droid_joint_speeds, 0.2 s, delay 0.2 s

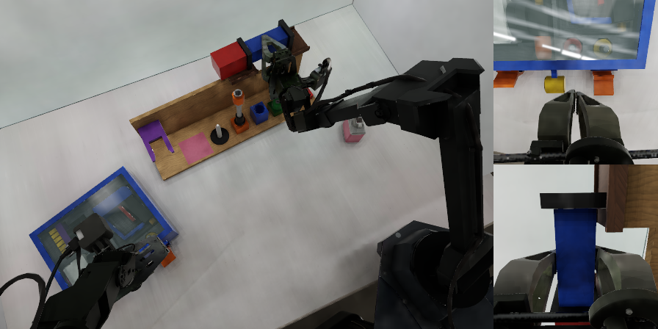R joints 5 40 22 19 -66 82, 585 -287 165, 98 -20 1, 1 2 -100, 37. L joints -22 5 44 6 34 -37, 289 190 95, 13 3 -99, 16 -99 -1, 0. Camera 153 15 763, 31 -17 -94, -51 -86 -1

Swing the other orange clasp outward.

[0.00, 0.00, 0.00, 0.00, 0.00, 0.00, 1.00, 0.20, -0.06, 0.08, -0.04, -0.03, 0.24, 1.00]
